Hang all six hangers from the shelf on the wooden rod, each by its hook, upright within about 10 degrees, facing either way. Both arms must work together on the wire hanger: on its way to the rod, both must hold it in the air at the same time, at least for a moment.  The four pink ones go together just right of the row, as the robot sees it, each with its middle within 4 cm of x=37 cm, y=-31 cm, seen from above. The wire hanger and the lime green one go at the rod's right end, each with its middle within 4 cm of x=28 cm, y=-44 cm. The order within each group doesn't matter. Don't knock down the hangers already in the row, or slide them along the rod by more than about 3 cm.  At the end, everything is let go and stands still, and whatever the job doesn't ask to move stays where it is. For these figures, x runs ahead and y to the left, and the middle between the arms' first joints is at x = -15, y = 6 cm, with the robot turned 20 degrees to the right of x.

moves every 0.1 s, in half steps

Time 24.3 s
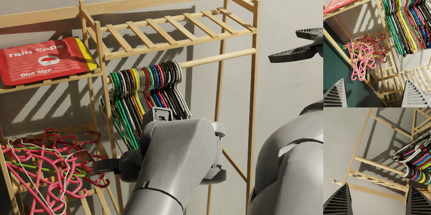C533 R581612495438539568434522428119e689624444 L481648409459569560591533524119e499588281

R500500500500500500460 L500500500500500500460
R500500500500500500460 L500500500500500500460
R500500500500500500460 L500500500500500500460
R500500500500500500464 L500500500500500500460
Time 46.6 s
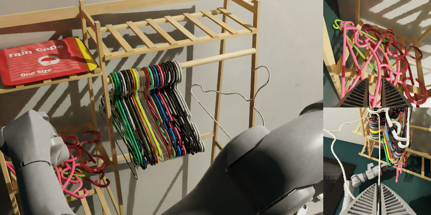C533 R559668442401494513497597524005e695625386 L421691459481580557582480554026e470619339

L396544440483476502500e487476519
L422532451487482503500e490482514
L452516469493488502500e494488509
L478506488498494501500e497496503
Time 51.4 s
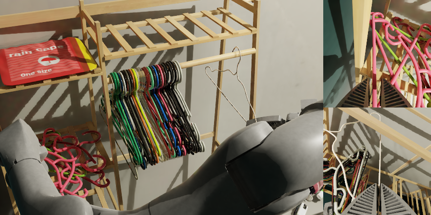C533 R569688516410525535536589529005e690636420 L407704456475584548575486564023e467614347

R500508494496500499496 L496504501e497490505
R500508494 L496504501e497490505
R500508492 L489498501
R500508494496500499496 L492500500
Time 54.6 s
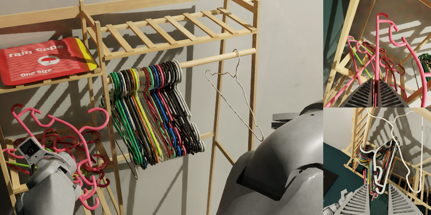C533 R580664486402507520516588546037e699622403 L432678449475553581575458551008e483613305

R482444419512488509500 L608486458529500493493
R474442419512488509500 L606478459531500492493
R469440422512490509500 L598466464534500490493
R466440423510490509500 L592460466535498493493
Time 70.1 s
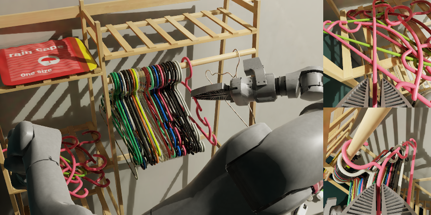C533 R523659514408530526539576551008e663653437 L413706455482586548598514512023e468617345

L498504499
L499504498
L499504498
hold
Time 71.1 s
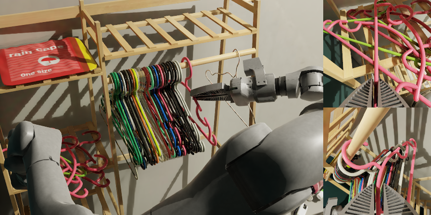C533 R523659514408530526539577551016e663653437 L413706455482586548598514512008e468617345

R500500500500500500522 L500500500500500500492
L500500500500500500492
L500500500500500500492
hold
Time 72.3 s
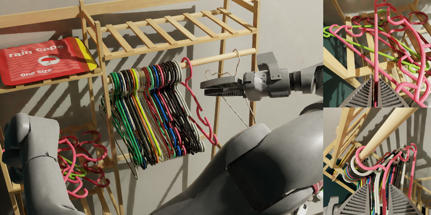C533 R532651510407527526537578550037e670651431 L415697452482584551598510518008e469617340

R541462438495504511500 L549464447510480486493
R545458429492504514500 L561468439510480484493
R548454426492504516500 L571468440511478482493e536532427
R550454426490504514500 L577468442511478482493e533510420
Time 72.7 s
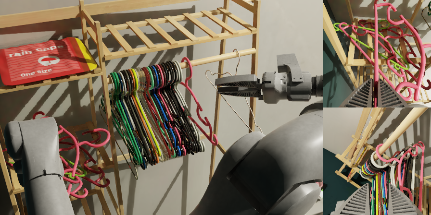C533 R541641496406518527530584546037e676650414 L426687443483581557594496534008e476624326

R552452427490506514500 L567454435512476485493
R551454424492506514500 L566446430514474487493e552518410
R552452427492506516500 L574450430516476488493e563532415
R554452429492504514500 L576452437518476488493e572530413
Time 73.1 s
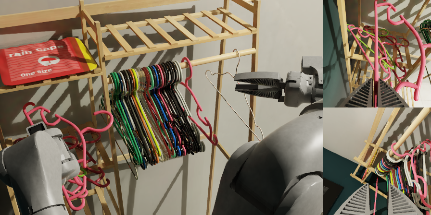C533 R551629481405509530521588542037e680644391 L438673432479574563586484548008e485627311

R552454427492504514500 L576462445515478489493
R550454426490506514500 L574460453516478494493
R554456429491506512500 L573456457518478494493e579500417
R554456429493506513500 L578454460518480494493e586492417
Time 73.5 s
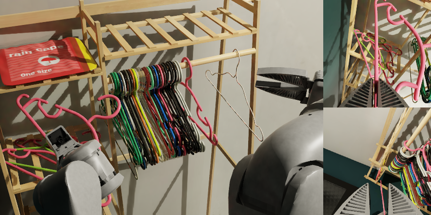C533 R561617466405499531511592537037e679631367 L452662424471566569577473558008e501631295

R553458431493506513500 L580456461517480498493
R548466442493506511500 L574460470516484500493
R542474451494506507500 L562462477516486500493e583496451
R525490474496504501500 L531478485508490500493e543480464
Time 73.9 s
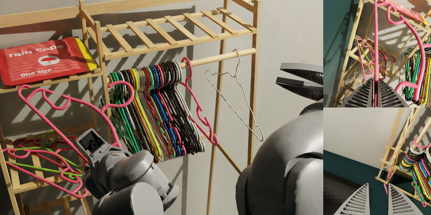C533 R569609454406492534504594533037e670615348 L465654419462558572570467563008e517632286

R510506494e500468485 L516500494
R502506501e510488501 L502502499
L504500501
L504498501
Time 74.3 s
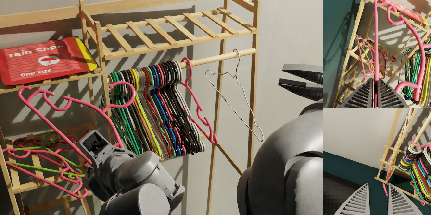C533 R570609454406493535504595532037e670611346 L465654418462558572569467564008e518631284

L504498501
hold
hold
hold
L515492514502504499493e495502503
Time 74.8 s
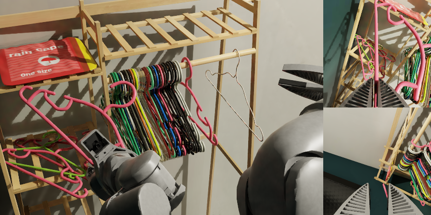C533 R570609454406493535505595532037e670611346 L466654418462558572570467564008e518631284

L558472556512514493493e475506516
L615444604523528483493e450510534
L668420626527540476493e425508551
L706408622526546472493e409502565
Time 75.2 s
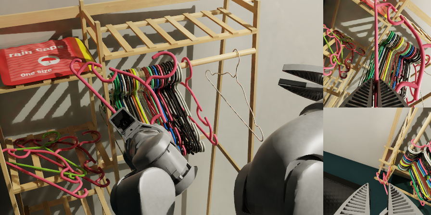C533 R570609454406493535505594532037e670611346 L495644439490550586574447540008e507632292

L729410597521550466493e402492574
L732424560511550464493e402480576
L720446522498546467493e406468577
L690472492489540470493e415458571
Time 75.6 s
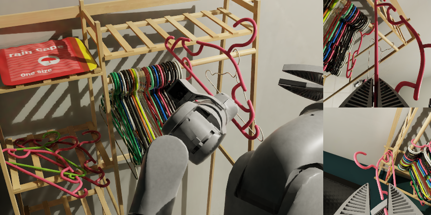C533 R570609454406493535505594532037e670611346 L543632447534544583564425514008e489628306

L652494473484532475493e433454559
L614510466480524480493e447456546
L576514470481516487493e462462536
L538510481489508495493e476474521
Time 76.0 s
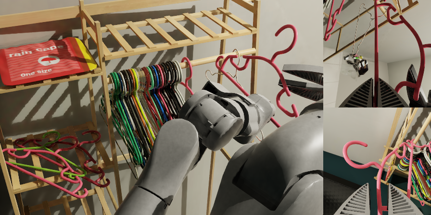C533 R570609454406493535505594532037e670611346 L565634441553548570555418515008e480621315

L509502496e492488506
hold
hold
hold
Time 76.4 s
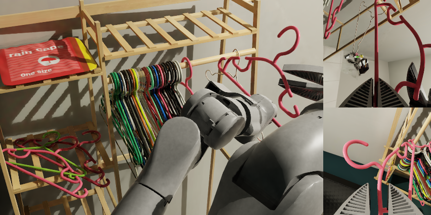C533 R570609454406493535505594532037e670611346 L565634440553549569555418515008e478620316

hold
R500500500500500500463
R500500500500500500463
R500500500500500500485
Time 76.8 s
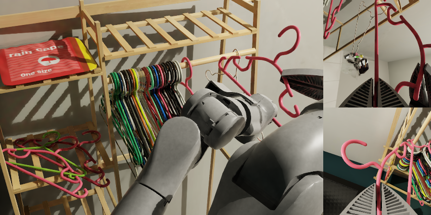C533 R570610454406493535505594532008e670611346 L565634440553549569555418515008e478620316

R499498498499500502493
R499498498499500502493
R499498498499500502493
hold
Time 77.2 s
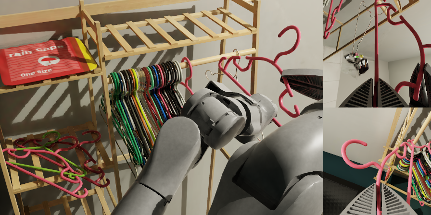C533 R570610454407493535505594533008e669611346 L565634440553549569555418515008e478620316

hold
hold
hold
L498500499500500500521
L498500499500500500521
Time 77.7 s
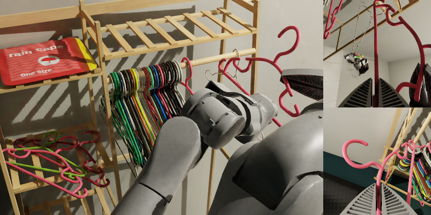C533 R570609454407493535505594532008e669611346 L565634441553549569555418515012e478620316

L500500500500500500516
hold
hold
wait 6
L486494513502498499500e505506497
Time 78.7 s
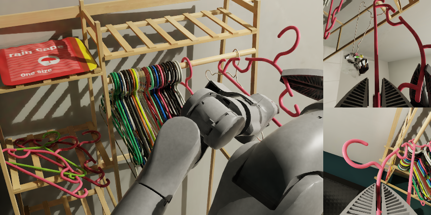C533 R570609454407493535505595532008e669611346 L565634441553549569555418515027e479621315

L445478546510490494500e512522493
L385462584519480492500e526540488
L330468598523472490500e537554485
L291484590522466487500e551564480
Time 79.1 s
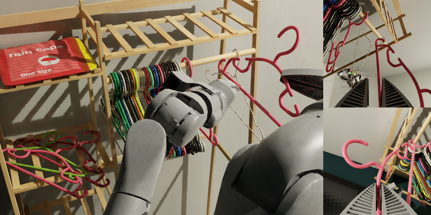C533 R570609454407493535505595532008e669611346 L539628457544536583549414511027e484628313

L273520561515464483500e557566480
L278552529510466484500e561562481
L308578500505470483500e560552483
L358580482500476484500e552540484
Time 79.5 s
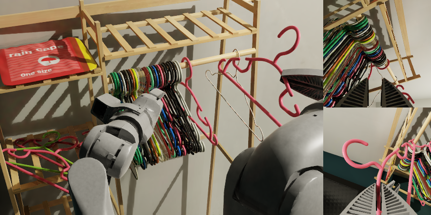C533 R570609454407493535505595532008e669611346 L498638463527526593537408515027e495639310

L416560480499486489500e534524490
L468528490499494496500e514510495
L490508497
L494502498
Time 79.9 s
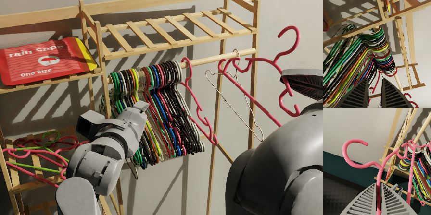C533 R570609454407493535505595532008e669611346 L492643461524526594533407517027e498641309

L494502498
L494502498
L494500498
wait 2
L484518506495498503500e492498508
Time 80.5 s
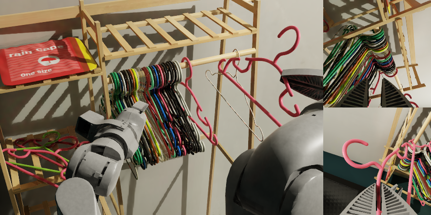C533 R570609454407493535505595532008e669611346 L491644461523526594533407518027e497641310

L445568521483494508500e473494526
L392628534468488519500e452488550
L342666529456482528500e435478566
L306676507448478534500e429466573
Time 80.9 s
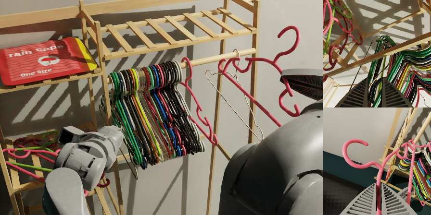C533 R570609454407493535505595532008e669611346 L467673465509552585543421544027e489638319

L281662476444474539500e432456571
L280628447447476538500e440454563
L309584438457478530500e452456550
L376540453474486520500e470470529
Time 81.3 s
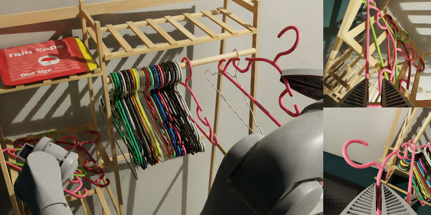C533 R570609454407493535505595532008e669611346 L432698457484576563548451572027e479631330

L445506482489494510500e487486511
L486498496
hold
hold
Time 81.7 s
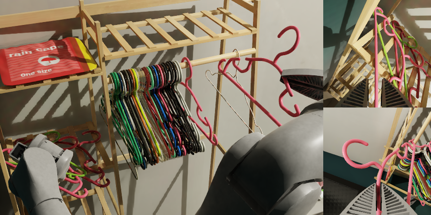C533 R570609454407493535505595532008e669612347 L425699454479578559548456576027e477630331

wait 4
R500508506e508512510
R498530524502500499493e512544526
R488556546507500496493e514584551
R472576567512498495493e511614577
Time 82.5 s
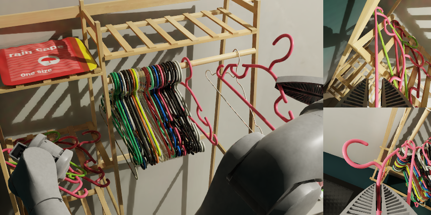C533 R568619460406495535508594534008e671622353 L425699454479578558548456576027e477629331

R457586580512498493493e503626598
R444588587513496489493e496620611
R441576586516496488493e489604613
R445558575514496487493e487578598
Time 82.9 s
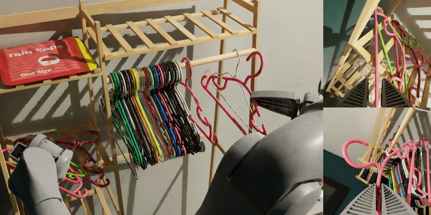C533 R558638476406501533515590542008e670643372 L425699454479578558548456576027e477629331

R462532550510498492493e491546566
R482508522e495518528
R496498507
hold
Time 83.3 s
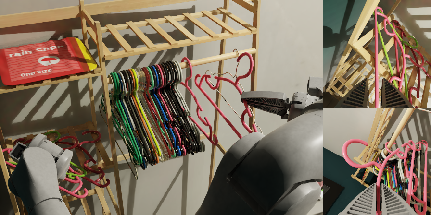C533 R554640481405502533517588545008e669648379 L425699454479578558548456576027e477629331

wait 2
R494504507e497506510
R476518527505500495493e489524534
R452532556513498491493e476544568
R434534580520498489493e464554600
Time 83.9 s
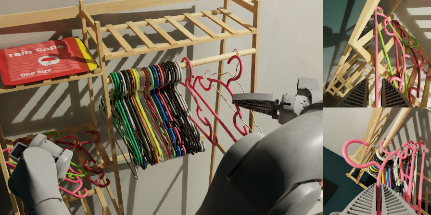C533 R549645486405504532520585548008e667652385 L425699454479578558548456576027e477629331

R421530597526498486493e455552616
R421522605529500483493e453544624
R429512606527502482493e455530618
R445502591524502486493e462518600
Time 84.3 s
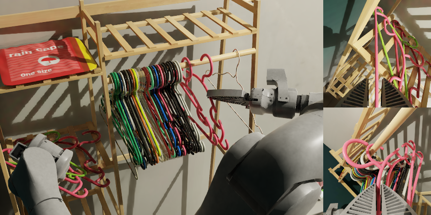C533 R533653507406511534531571563008e658661409 L425699454479578558548456576027e477629331

R465496561517502490493e475508566
R485492527507500496493e490502530
R496496507
hold
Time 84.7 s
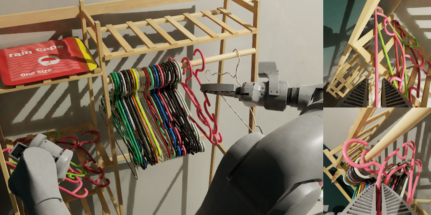C533 R530652513407512535533566567008e655662416 L425699454479578558548456576027e477629331

hold
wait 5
R494502507494500498493 L498506506502500501496
R491506512490500497493 L497512512
R493502513490500497493 L495514511
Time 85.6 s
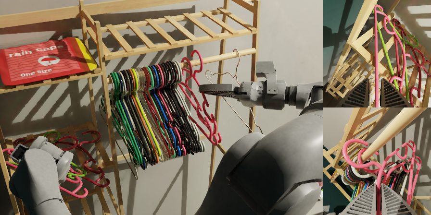C533 R528653514407515534534569564008e653662419 L425701455479578559549456576023e477630332

R495502511490502497493 L493508513
R496504509493502496493 L493508513
R497504505493500496493 L493508513
R497502505492500498493 L493506513
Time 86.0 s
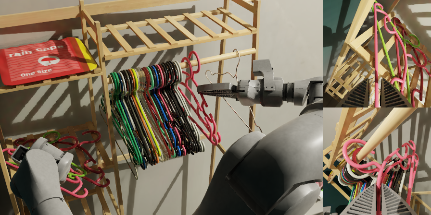C533 R527655515408519533536572560008e651662422 L425703457479578559549456576023e477630334

R498502506494500498493 L493504511
R499504504494500498493 L494504509
R499504502494500498493 L494506509
R499504502494500498493 L494504509e494492507
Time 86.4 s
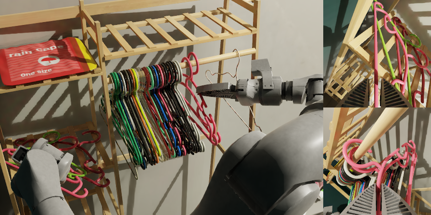C533 R527656515408522532537573557008e650662424 L424704458479578559549456576023e477630336

L494504507e495492505
R501502502496502499493 L490498506
L495500505
R500500500496500499493 L495500505
